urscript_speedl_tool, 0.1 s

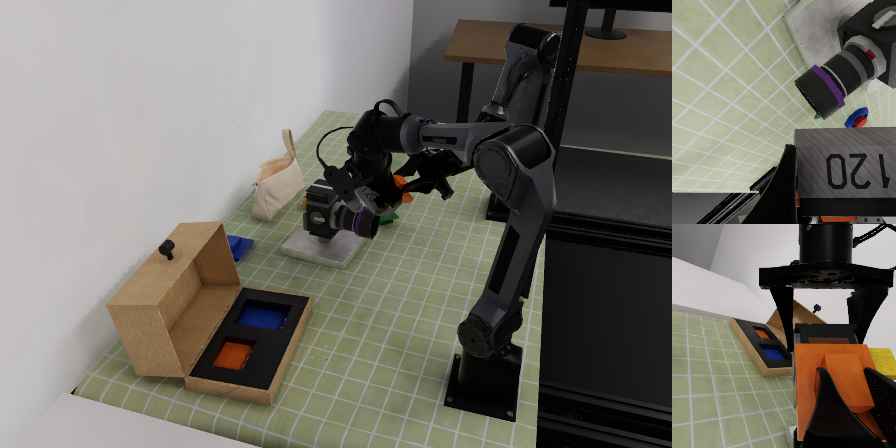R 132 547 1071, -78 2 -62, -56 -45 70, 26. L 66 549 1020, -2 85 53, -56 -44 70, 68. Camera 745, 0 52 86, 100 0 0

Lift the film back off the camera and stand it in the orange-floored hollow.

speedl(in_tool([0.024, -0.002, 0.033, 0.00, 0.00, 0.00]), a=5) # right
rq_move(255) # right
speedl(in_tool([0.000, 0.000, 0.000, 0.00, 0.00, 0.00]), a=5) # left
rq_move(186) # left
